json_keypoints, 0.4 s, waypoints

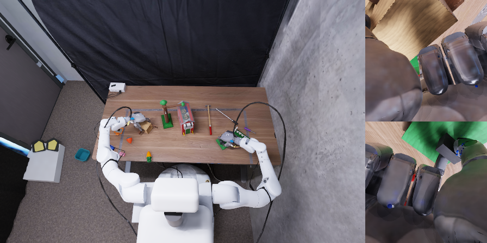R 436 -314 29, 4 4 -100, -88 -47 -6, 13, tips -53 -151 231, -51 -172 231, -28 -145 135, -6 -146 132, 13 -153 122. L 570 303 64, -1 -3 -100, 88 -48 1, 69, tips -79 128 219, -82 213 219, -37 152 123, -16 154 121, 3 162 113. Camera -103 -32 1455, 46 2 -89, 1 -100 -2
{"right": {"points": [430.2, -318.7, 149.0, 450.3, -306.1, 30.1, 420.7, -321.7, 28.2], "thumb": [-52.6, -151.0, 231.0], "index": [-50.9, -171.8, 231.1], "middle": [-27.8, -145.1, 135.2], "ring": [-6.3, -146.4, 131.6], "little": [12.8, -152.7, 122.5]}, "left": {"points": [570.8, 306.8, 184.3, 609.3, 282.0, 64.7, 530.9, 324.7, 63.9], "thumb": [-78.5, 128.4, 219.4], "index": [-81.5, 212.8, 219.3], "middle": [-36.6, 151.7, 123.2], "ring": [-15.9, 154.3, 121.5], "little": [3.3, 161.7, 113.4]}}

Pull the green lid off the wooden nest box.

{"right": {"points": [429.9, -319.5, 148.5, 450.8, -305.8, 29.8, 420.3, -321.8, 27.6], "thumb": [-53.7, -149.1, 231.8], "index": [-51.2, -172.8, 231.5]}, "left": {"points": [570.2, 306.3, 184.6, 589.6, 291.9, 64.8, 549.2, 313.9, 64.4], "thumb": [-78.5, 128.1, 219.3], "index": [-81.2, 212.1, 219.4]}}
